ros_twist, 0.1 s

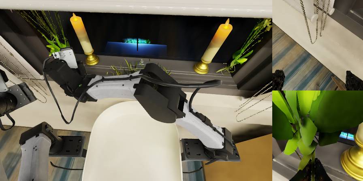R 320 276 171, 89 40 -21, 39 -92 -8, 7. L 132 404 184, 56 40 -72, 58 -82 0, 74. Camera -79 -23 573, 54 2 -84, 2 -100 -1

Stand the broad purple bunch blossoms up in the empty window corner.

right_twist: {linear: {x: 0.046, y: 0.003, z: -0.053}, angular: {x: 0.02, y: -0.01, z: -0.01}}
right_gripper: {position: 0.000}
left_twist: {linear: {x: 0.000, y: 0.000, z: 0.000}, angular: {x: 0.00, y: 0.00, z: 0.00}}
left_gripper: {position: 0.074}
